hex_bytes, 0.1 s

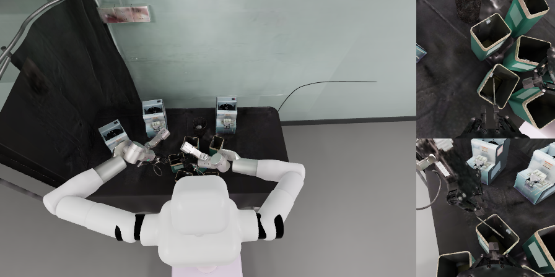R -121 1158 506, -75 59 31, 37 -1 93, 0. L -211 1156 516, 40 87 30, 76 -13 -64, 14. Camera 1319, 1 88 48, 100 -1 0

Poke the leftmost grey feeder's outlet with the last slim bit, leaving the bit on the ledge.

800800800800800800FFF7F782A8087E37E580FCD2
